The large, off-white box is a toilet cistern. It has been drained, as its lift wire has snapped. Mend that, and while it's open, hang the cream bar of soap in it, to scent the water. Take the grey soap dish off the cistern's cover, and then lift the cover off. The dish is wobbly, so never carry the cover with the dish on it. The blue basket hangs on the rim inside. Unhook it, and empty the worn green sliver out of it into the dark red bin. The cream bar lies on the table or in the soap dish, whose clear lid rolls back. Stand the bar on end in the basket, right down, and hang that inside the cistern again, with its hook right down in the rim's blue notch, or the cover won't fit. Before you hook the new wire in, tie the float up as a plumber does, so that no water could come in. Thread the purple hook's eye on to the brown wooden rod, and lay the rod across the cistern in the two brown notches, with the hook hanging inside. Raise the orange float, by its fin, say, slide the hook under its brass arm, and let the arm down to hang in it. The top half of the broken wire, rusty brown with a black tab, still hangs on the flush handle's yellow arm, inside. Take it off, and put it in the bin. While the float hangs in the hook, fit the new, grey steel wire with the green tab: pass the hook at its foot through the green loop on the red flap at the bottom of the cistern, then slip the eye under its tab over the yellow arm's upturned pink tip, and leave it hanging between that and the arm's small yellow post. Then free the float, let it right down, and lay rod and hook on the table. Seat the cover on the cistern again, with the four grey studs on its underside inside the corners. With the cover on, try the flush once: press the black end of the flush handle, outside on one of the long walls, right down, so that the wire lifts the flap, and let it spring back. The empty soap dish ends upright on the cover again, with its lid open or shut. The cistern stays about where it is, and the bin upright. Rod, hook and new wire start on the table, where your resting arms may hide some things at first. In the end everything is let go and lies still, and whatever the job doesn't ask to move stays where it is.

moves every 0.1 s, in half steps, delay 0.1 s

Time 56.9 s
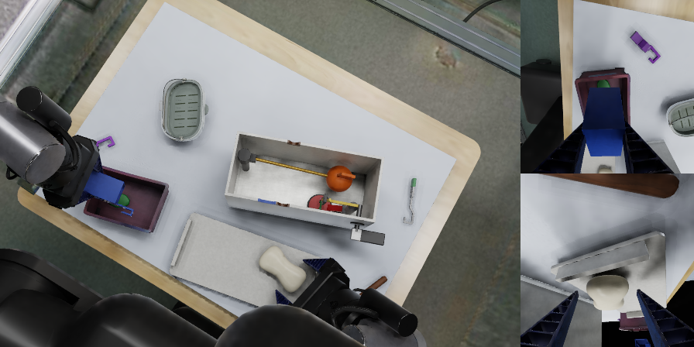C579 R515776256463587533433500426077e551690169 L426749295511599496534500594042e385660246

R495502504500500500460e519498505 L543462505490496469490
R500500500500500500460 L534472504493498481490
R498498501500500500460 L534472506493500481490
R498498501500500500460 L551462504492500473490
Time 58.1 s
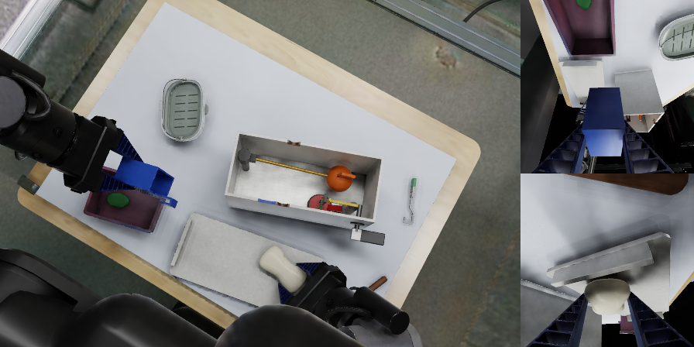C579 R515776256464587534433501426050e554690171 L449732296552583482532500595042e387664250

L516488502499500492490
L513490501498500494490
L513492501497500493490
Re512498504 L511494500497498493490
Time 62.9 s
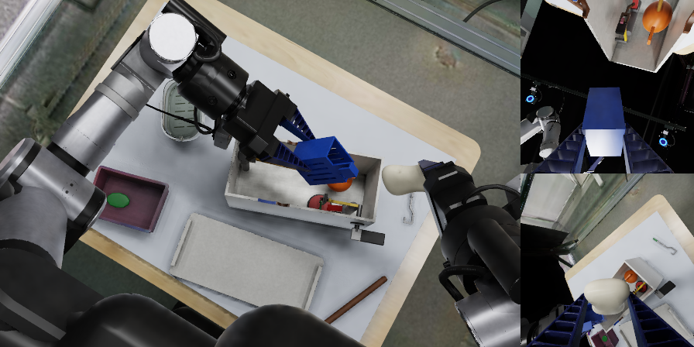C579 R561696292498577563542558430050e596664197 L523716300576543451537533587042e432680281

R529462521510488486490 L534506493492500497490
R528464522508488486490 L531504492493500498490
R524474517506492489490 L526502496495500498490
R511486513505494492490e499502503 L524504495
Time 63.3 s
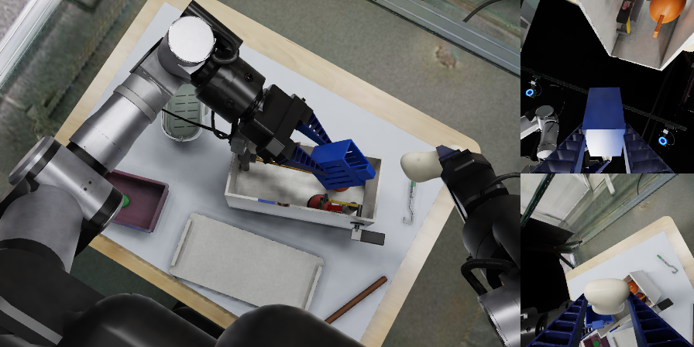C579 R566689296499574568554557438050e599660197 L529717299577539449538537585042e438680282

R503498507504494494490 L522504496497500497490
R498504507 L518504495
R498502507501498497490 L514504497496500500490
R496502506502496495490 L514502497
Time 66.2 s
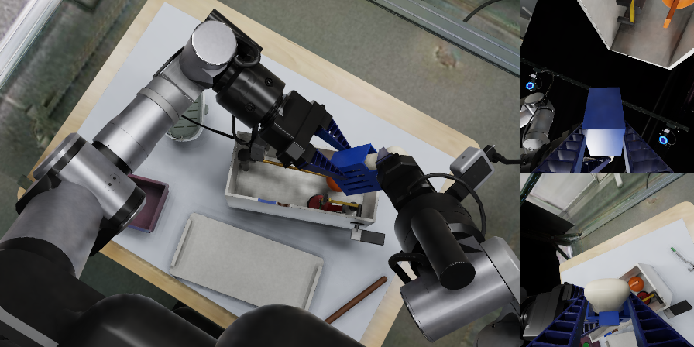C579 R549707299497573568561555443050e589671201 L537718297578534447539540583042e445680283

R489512500
R490512497498500501528
R497504499498500501528
R499500498500500500523e494508496
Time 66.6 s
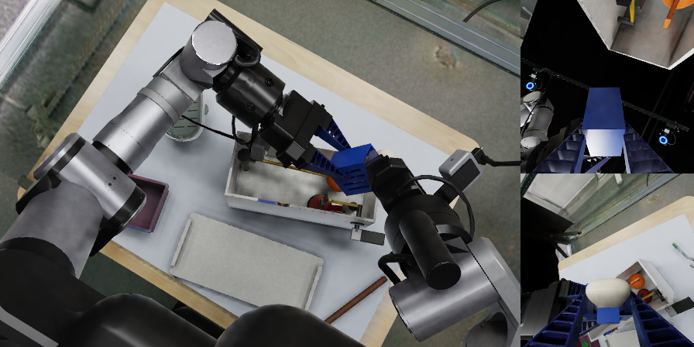C579 R547709298497574568561555443072e587673201 L537718297578534447539540583042e445680283

R499500498500500500505e494508496
hold
hold
hold
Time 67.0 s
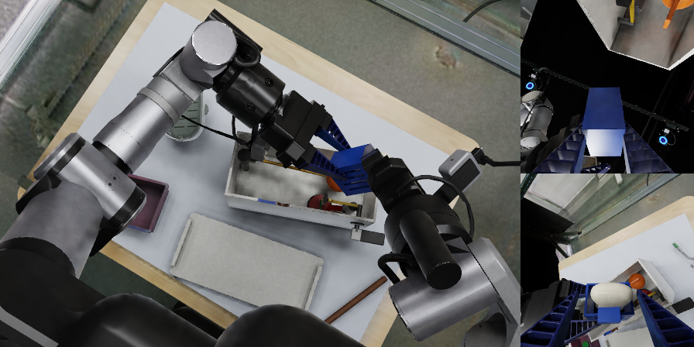C579 R547709298497573568561555443077e586674200 L537718297578534447539540583042e445680283

R490510497510508492500
R481520496521518481500
R472520489511508489500
R475518490508506493500
R488514496515514488500
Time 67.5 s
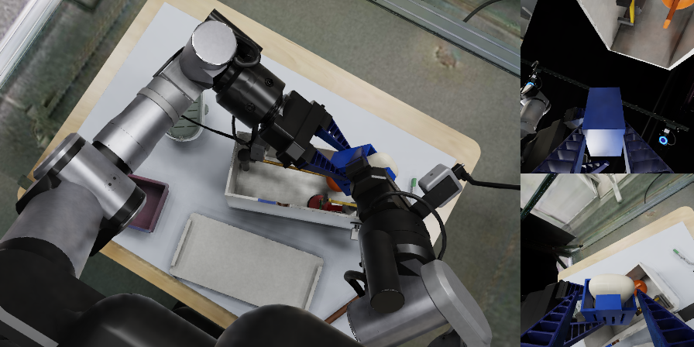C579 R545711299510565575562555444077e580680198 L537718297577534447539540583042e445680283

R474522488511510489500
R486516492504506494500
R490514495503506497500
R495510498508508493500
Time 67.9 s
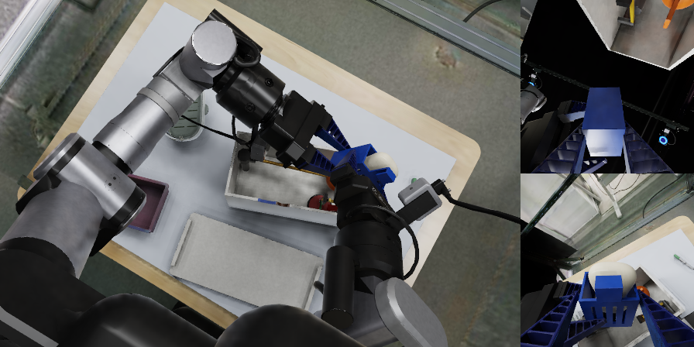C579 R543713298521557579561556444077e573685195 L537718297578534447539540583042e445680283

R489514494508506493500
R488514496508506493500
R488514496506508493500
R490512495505504496500
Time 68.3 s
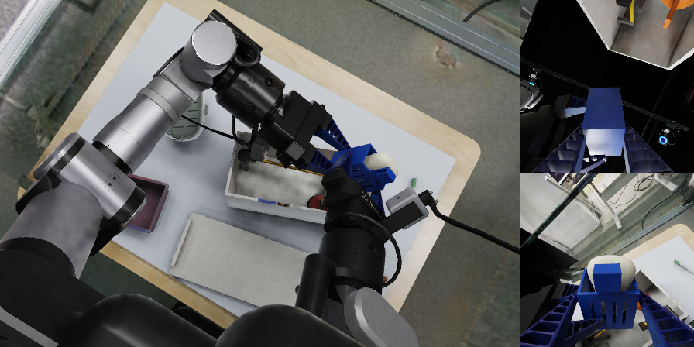C579 R541715298527551581562556444077e569687194 L537718297578534447539540583042e445680283

R495508498501502497460
R499504498499500498460e492504495
R500502500500500500460
R499502498500500500460
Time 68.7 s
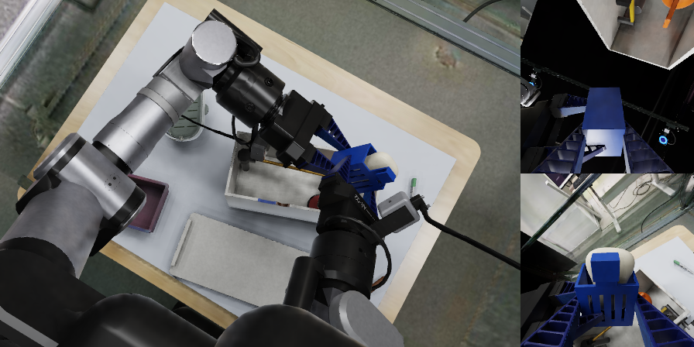C579 R540716297529550582562555444062e566688193 L537718297578534447539540583042e445680283

R499502498500500500460
R500502500500500500460
hold
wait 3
L500500500500500500533
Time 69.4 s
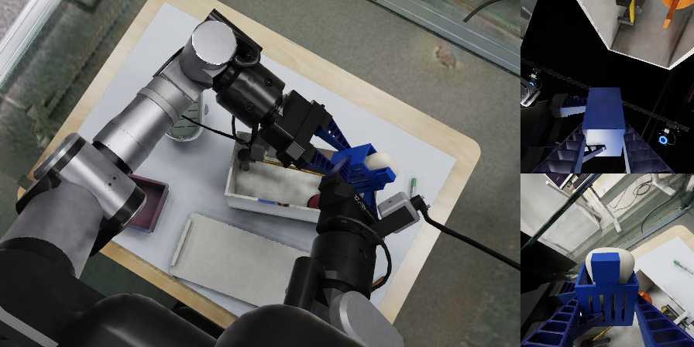C579 R540716297529550582562555444062e566688193 L537718297578534447539540583042e445680283

L500500500500500500533
L500500500500500500523
L500500500500500500505
hold
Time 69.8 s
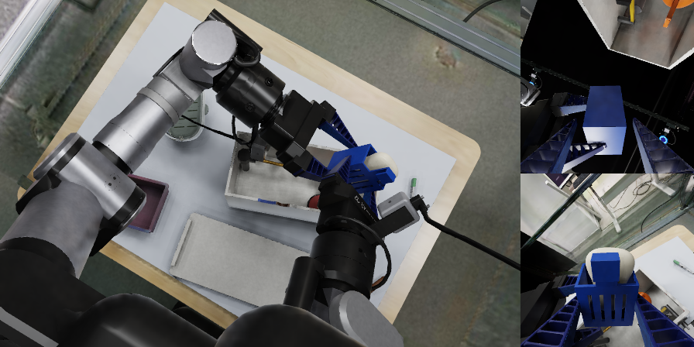C579 R541717297529550581562555444062e565688193 L537718297578534447539540583074e445680283

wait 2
L476490516
L452480531
L442478544
L463488527
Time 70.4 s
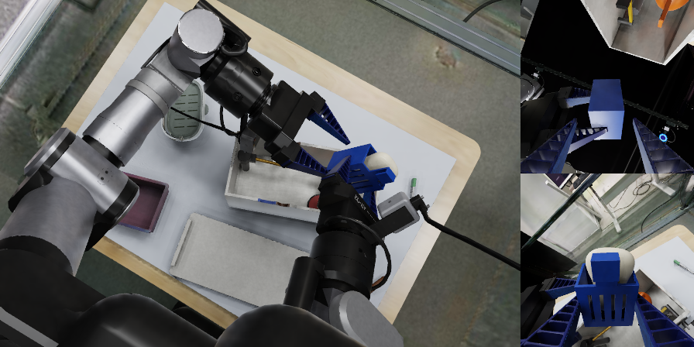C579 R540716297529550582562555444062e566688193 L531715301577534447540540583074e442678285

R493502498498488494490 L483486513509510501506
R488504496496474489490 L490476502517522500506
R488502496495470487490 L489472504520526501500
R488502496495470487490 L488476502518526502500
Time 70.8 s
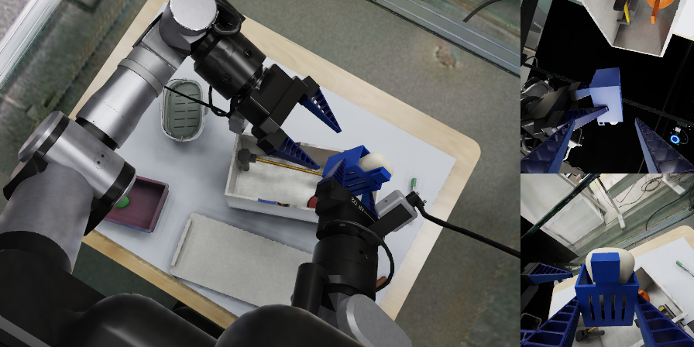C579 R539718296522551583571551451062e570686192 L526710303572538442548533581080e442674290

R486502497494470485490 L488480502520526503500
R489502498496472484490 L486484503522526502500e509456535
R487500499497470486490 L485486499522526502500e501458532
R488504496495470487490 L482492498522524507500
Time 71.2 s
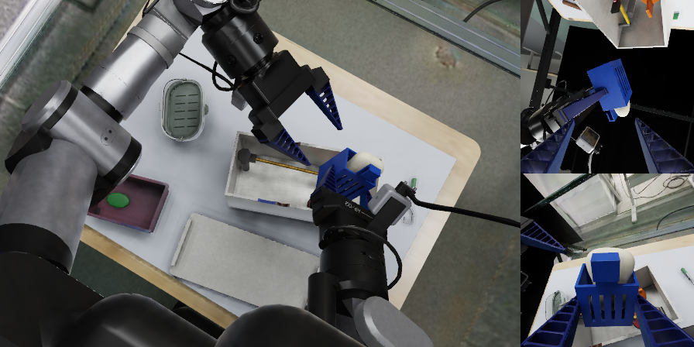C579 R535719295506553584586540468062e580680193 L523705303558549435565520573080e446666297

R490502497497470486490e532476505 L487492494524524506500
R488502496496470484490e528476506 L488494496524524506500
R490502497496472484490 L489496494524524506500
R487500499497472486490 L490498495524524506500e497464520
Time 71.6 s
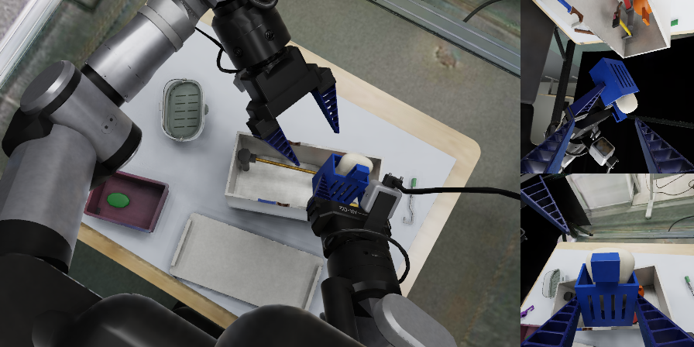C579 R533720294495556583594531485062e586675194 L521704302546560435575513565080e447661300

R489504498495472487490 L492502495524524508500e497462520
R489504498495470487490 L492508495526522512500
R491504499496470484490 L499506492526522512500
R491504499496470484490 L500506496526522512500
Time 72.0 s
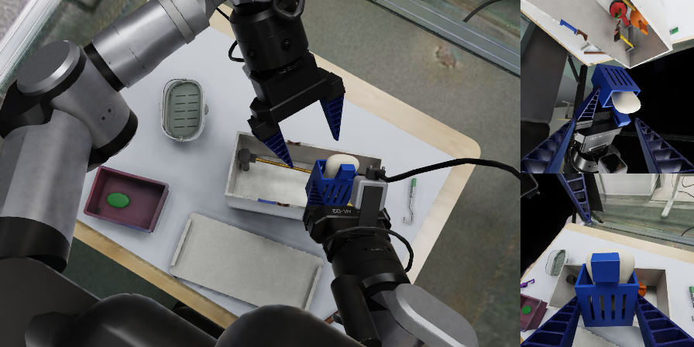C579 R529721293483560578597522505062e592668199 L520704300531574440585507553080e448654303

R490504497497472486490 L505506496523520510500e520464514
R495504498497476486490 L509508496521518511500e522460513
R496504500496482491490 L503508501516512509500
R496502501499484492490 L506508500514512510500
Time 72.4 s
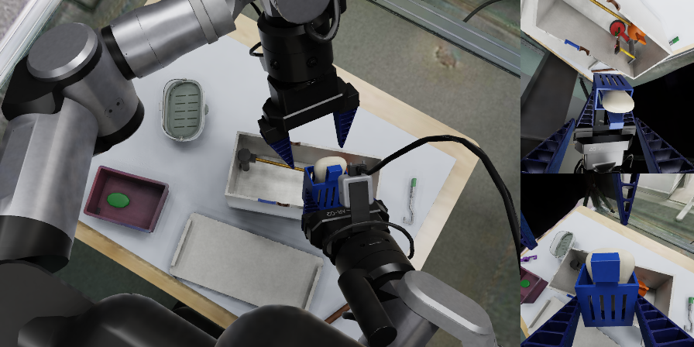C579 R526722291474564572596514523062e596661204 L521705299518584449591506542080e453648305

R496504500498480490490e506482517 L507510502517514511500
R496504500496482491490 L510506498516512509500
R501500504500492494490 L503504501508506505500e510476505
R503500503 Le502482506
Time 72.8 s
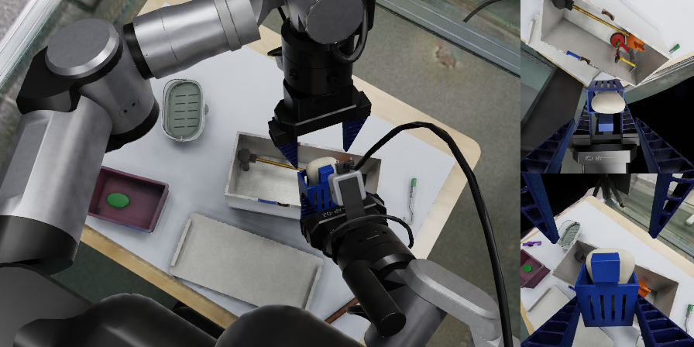C579 R525723291469567567593509535062e597658207 L523707298508590457594508534080e458645305

R503500503 L495502508
R503500503 L498502505
R503500503 L497502503
R503500503 L497502503
R503500503 L497502503
L497502503
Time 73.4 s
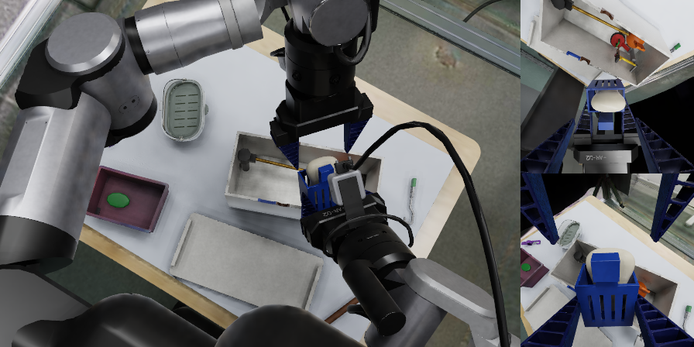C579 R525723291469567567593508535062e597657207 L523707299508590457594508534080e458644306

L497502503
L499502503
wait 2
L503522490499498498500
L504540483
L503542480
L504524488
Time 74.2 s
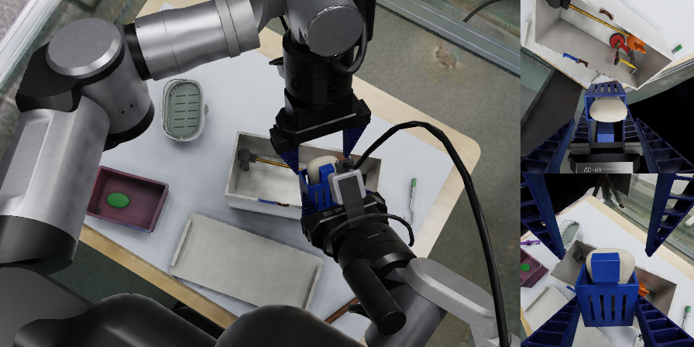C579 R525723291469567567593508535062e597657207 L524712297509590458593507535080e457646305

L503518490497500499500
L503520490e496498501
L501520491e496498501
L499512496
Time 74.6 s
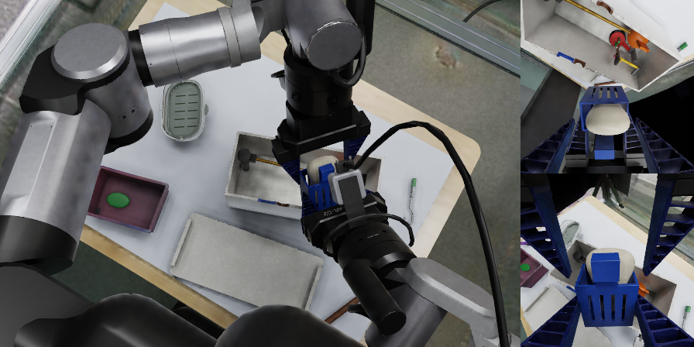C579 R525723291469567567593508535062e597657207 L524716295509590456593507535080e457648305

L500510496
L502512493
L502512493
L502512493
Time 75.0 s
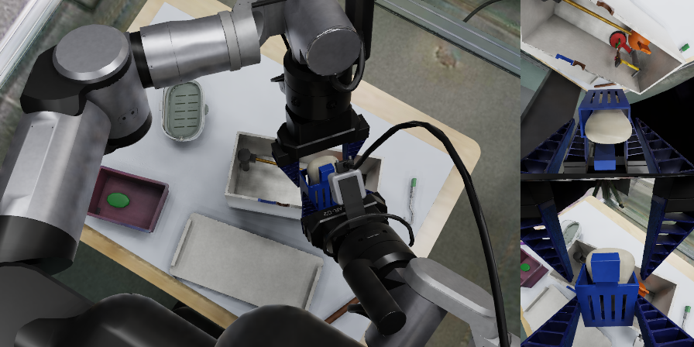C579 R525723291469567567593508535062e597657207 L524718294509590457593507535080e457649305

L502514493
L500508496500500500460
L499502498500500500460
L500500500500498500460
